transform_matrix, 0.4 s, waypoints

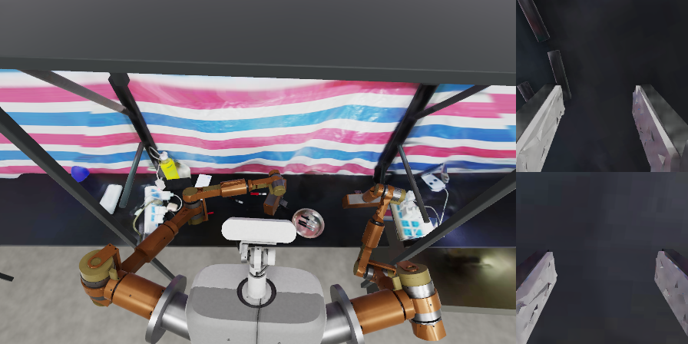R 481 -423 118, 26 0 -97, 12 -99 3, 44. L 480 -60 61, -2 -7 -100, -93 38 -1, 30. Camera -132 -15 1280, 55 4 -83, 6 -100 0
right matrix: 0.959 0.118 0.258 0.481 0.122 -0.992 0.000 -0.423 0.256 0.032 -0.966 0.118; gripper: 0.044
left matrix: -0.377 -0.926 -0.018 0.480 -0.924 0.377 -0.069 -0.060 0.071 -0.010 -0.997 0.061; gripper: 0.030

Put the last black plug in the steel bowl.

right matrix: 0.959 0.127 0.255 0.481 0.130 -0.991 0.002 -0.424 0.253 0.031 -0.967 0.118
left matrix: -0.345 -0.938 -0.005 0.542 -0.939 0.345 0.005 0.138 -0.003 0.007 -1.000 0.057; gripper: 0.029
